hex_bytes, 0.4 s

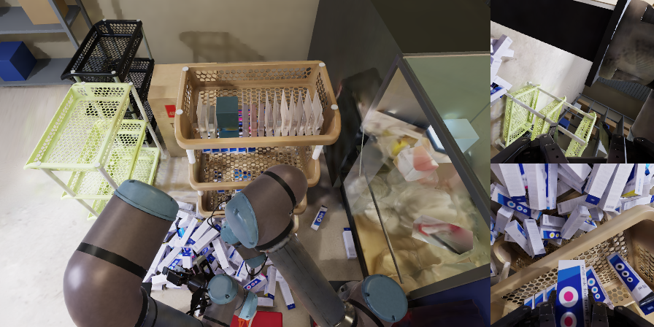R -21 1149 533, 11 75 65, -88 -23 42, 41. L -262 991 230, -87 27 41, -41 -87 -29, 60. Camera 1028, 0 83 56, 100 1 0

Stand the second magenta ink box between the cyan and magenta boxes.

7B16D085885171B5EEFF9800800800800800800525
